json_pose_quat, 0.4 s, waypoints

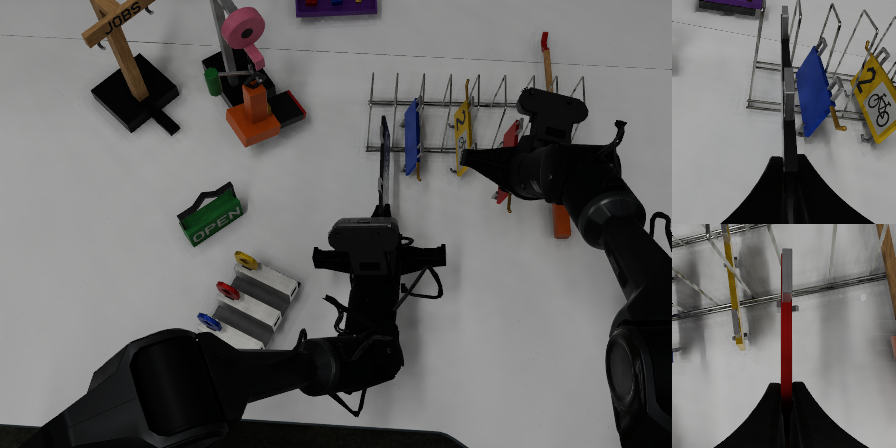R 457 -248 118, 47 10 -88, -10 -98 -17, 5. L 398 -88 84, 94 -5 -35, 1 -98 19, 5. Camera 4 -54 954, 40 3 -92, 7 -100 0
{"right": {"position": [0.457, -0.248, 0.118], "rotation": [0.070, -0.966, 0.071, -0.238], "gripper": 0.005}, "left": {"position": [0.398, -0.088, 0.084], "rotation": [0.074, 0.819, 0.060, 0.566], "gripper": 0.005}}

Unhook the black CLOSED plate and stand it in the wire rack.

{"right": {"gripper": 0.000}, "left": {"position": [0.461, -0.085, 0.069], "rotation": [0.071, 0.819, 0.063, 0.566], "gripper": 0.000}}
